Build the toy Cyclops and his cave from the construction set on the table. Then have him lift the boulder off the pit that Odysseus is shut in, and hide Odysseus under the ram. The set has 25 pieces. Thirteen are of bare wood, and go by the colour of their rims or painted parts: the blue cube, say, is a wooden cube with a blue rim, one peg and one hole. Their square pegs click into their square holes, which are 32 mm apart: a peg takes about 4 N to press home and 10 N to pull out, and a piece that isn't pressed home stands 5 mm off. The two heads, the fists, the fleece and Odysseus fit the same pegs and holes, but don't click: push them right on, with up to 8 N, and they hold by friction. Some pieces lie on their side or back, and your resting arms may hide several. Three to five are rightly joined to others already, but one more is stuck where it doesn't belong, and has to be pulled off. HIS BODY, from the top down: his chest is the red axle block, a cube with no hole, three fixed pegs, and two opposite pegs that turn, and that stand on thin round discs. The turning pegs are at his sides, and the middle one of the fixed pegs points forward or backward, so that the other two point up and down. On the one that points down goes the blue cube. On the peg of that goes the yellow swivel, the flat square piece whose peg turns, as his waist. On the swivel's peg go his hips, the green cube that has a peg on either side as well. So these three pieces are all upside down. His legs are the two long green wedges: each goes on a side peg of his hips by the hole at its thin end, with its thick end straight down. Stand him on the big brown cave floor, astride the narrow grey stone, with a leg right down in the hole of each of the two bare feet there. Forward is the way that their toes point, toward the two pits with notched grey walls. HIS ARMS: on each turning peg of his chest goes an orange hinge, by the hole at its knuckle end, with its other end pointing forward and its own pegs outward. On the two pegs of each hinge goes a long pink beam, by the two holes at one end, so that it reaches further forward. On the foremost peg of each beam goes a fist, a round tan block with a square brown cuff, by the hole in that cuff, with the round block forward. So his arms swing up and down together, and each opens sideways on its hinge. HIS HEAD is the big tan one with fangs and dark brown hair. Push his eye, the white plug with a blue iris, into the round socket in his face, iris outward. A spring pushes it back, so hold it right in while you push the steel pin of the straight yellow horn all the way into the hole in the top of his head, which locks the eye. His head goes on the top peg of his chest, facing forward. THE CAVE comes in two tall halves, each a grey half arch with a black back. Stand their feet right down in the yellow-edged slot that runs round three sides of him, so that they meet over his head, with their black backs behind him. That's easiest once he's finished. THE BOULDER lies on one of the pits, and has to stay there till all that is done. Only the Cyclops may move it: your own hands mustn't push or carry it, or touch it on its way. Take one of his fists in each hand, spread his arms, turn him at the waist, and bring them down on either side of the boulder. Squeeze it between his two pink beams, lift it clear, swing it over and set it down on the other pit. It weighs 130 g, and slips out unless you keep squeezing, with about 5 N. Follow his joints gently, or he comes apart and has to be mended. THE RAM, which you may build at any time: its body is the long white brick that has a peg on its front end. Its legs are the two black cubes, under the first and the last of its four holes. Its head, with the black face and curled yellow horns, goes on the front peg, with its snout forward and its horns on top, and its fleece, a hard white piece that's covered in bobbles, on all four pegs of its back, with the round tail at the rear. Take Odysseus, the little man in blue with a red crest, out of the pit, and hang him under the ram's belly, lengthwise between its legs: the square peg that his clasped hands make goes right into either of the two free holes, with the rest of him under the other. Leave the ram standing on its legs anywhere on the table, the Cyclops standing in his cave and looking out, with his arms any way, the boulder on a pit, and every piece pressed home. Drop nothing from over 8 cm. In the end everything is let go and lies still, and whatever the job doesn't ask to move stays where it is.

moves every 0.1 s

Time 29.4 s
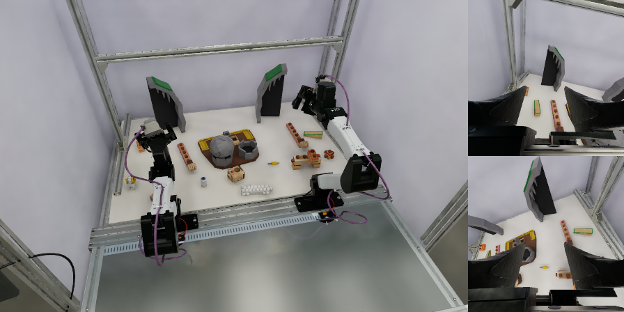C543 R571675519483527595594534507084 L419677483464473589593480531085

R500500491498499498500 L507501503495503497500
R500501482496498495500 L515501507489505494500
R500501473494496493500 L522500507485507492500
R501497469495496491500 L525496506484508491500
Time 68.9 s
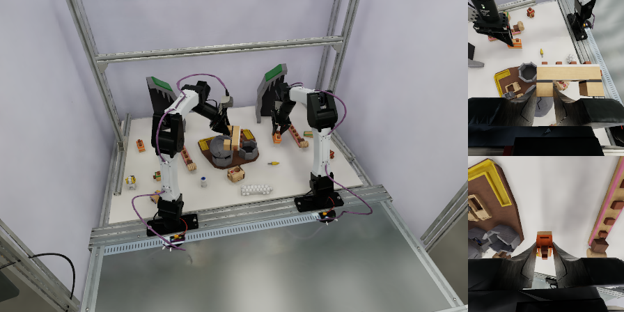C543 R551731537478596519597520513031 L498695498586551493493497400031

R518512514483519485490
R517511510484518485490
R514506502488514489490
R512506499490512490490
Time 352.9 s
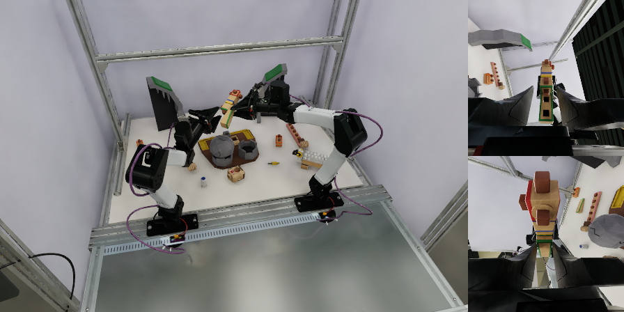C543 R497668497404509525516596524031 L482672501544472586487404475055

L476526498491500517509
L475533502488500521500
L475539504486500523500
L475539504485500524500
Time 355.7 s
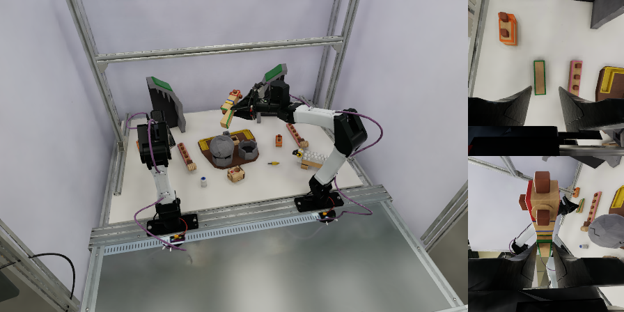C543 R497668497404509525516596524031 L413732510475574562588492546060

L488495514503498508500
L489497515504498507500
L491498514503498505500
L492496515504499505500
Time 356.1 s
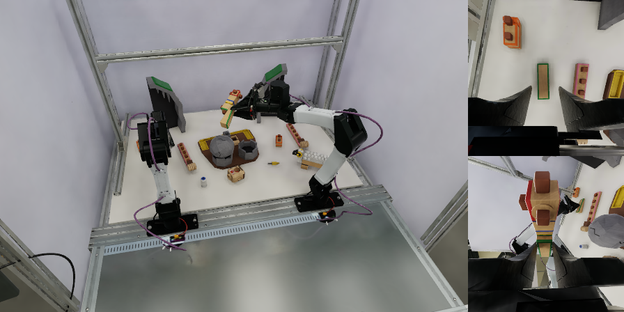C543 R497668497404509525516596524031 L411734511471574561588497547060

L492496514504499505500
L492496514504499505500
L492495513504498504500
L494494512504498503500
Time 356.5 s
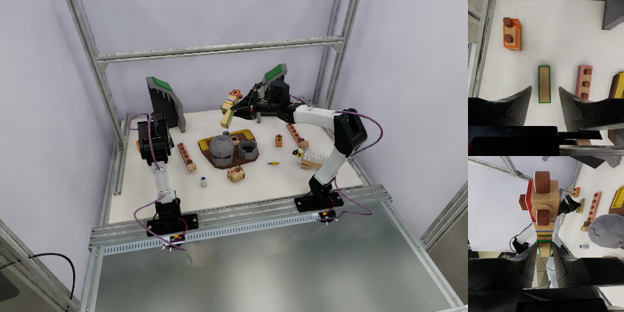C543 R497668497404509525516596524031 L409736512469574560589499546060

L495492510504498503500
L496491510504498502500
L496490510504498502500
L497491510504499502500
L497490510504499502500
L497490510504499502500
L497491510504498502500
L497491510504498502500
L497491510504498502500
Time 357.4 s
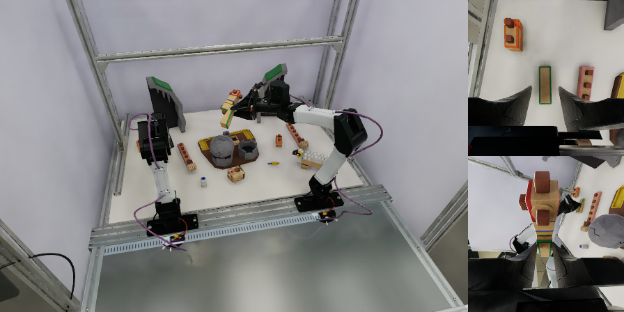C543 R497668497404509525516596524031 L409736512468573560588500547060

L497491510504499501500
L498490510504499501500
L498491509504499501500
L498492508503499501500
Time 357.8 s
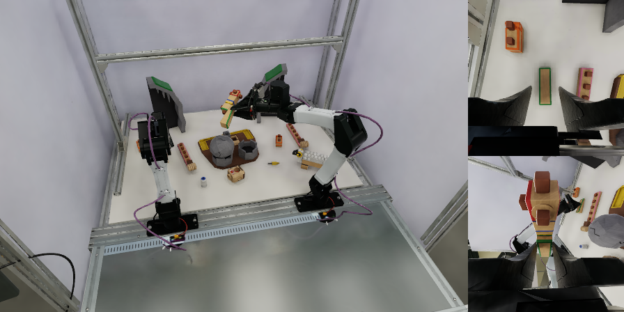C543 R497668497404509525516596524031 L408736513468573561588500547060

L499493507503499501500
L499493507503499501500
L499493506503499501500
L499493507503499501500
L499494506503499501500
L499494506503499501500
L499494506503499501500
L499494506
L499494506
L500495505
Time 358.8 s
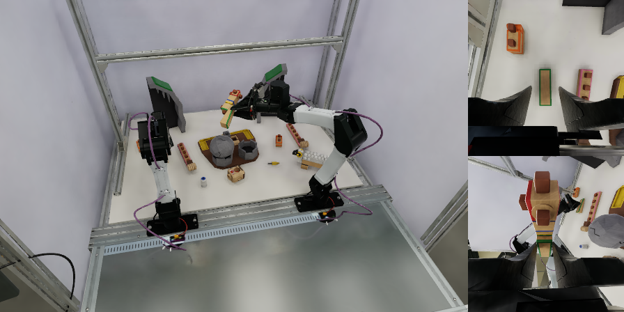C543 R497668497404509525516596524031 L408735513467572561588500547060

L500495505
L500495505
L500495504
L500495504
L500495504
L500495505
L500495504
L501495505
L500496504
L500496504
L500496504
L501496504
L498501507
L496506509
L494510512501500499500
L492512512
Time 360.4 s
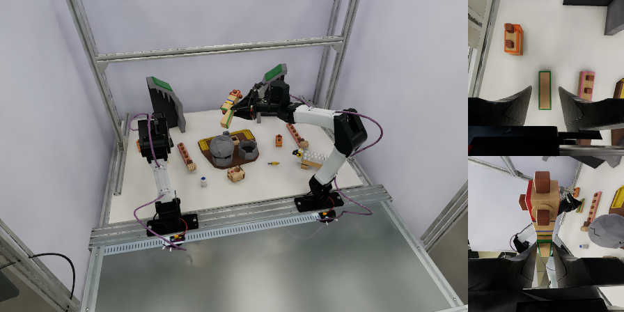C543 R497668497404509525516596524031 L408737515467572561588500547060

L493506511
L493504510
L495503510
L496505510
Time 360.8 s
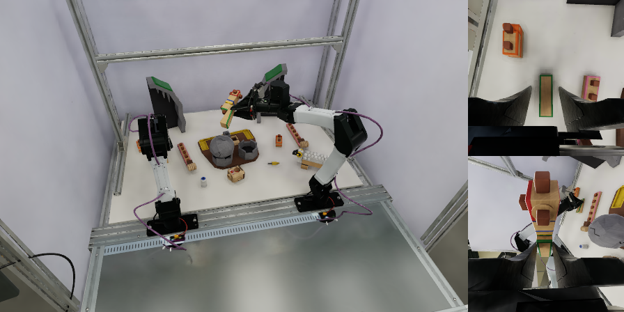C543 R497668497404509525516596524031 L406741517466572560588501548060

L497503508
L497503507
L497503508
L497505508
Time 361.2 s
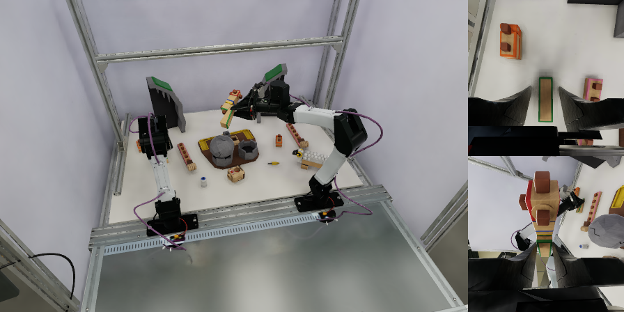C543 R497668497404509525516596524031 L405743518466572561588501548060

L497506508
L497503507
L498499506
L498497505
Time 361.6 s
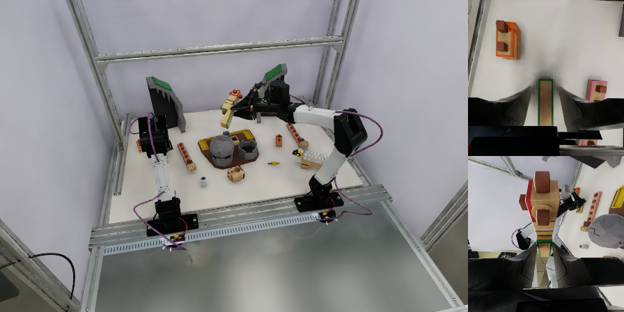C543 R497668497404509525516596524031 L405745518466572560587501548060

L498496505
L499497504
L499497504
L499497504
L499497504
L499497504
L499497504
L499498503
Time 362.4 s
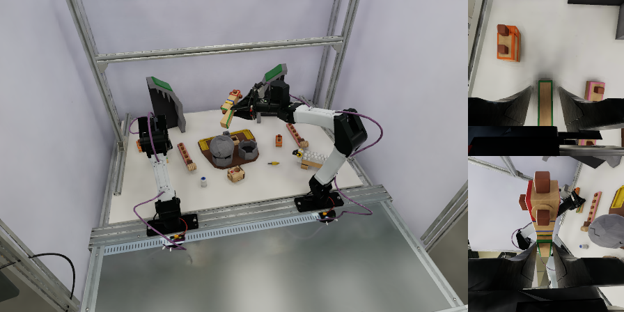C543 R497668497404509525516596524031 L404744519466571562588500548060

hold
hold
hold
hold
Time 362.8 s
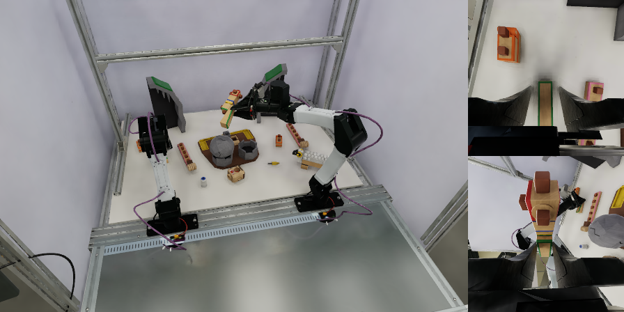C543 R497668497404509525516596524031 L404744520467571562588499548060

L500501500500500500460
L500501500499500500460
L500501500500500500460
L500501499499500500470
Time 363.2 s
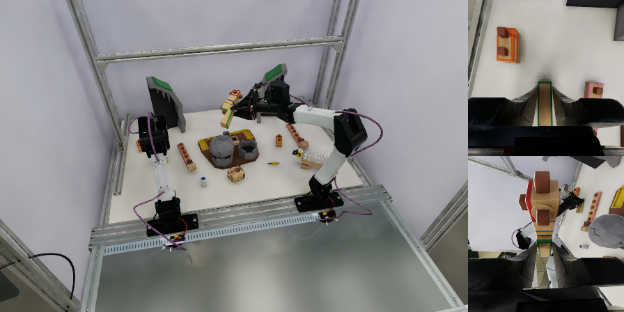C543 R497668497404509525516596524031 L404744520467571562588499548031

L500501499499500500470
L500501499499500500470
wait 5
L500501498
L500501498
L500500498
L500500498
L500501498
hold
hold
hold
R506499497499500501490 L502490498
R513498494498500502490 L505479498500501498490
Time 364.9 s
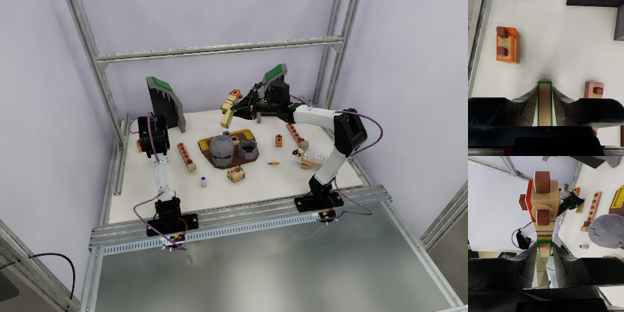C543 R497668497404509525516596524031 L404744520467572561588500548031

R518497491497501503490 L514469497500503495490
R524497488495501504490 L522460496501505492490
R524500485494500503490 L532456494501507487490
R522503486493500503490 L541458493501508484490
